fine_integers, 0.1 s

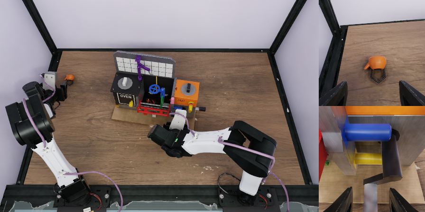R 283 -52 65, 81 -14 -57, -16 -99 1, 37. L 479 473 78, 92 -10 -37, -11 -99 0, 56. Camera -178 25 979, 51 -1 -86, 0 -100 1
28267,-5229,6520,27053,-2172,14152,3739,47852,47275,7755,25511,-1384,17310,5636

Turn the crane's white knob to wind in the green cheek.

28297,-5154,6517,27118,-2153,14133,3340,47852,47276,7757,25512,-1384,17310,5610
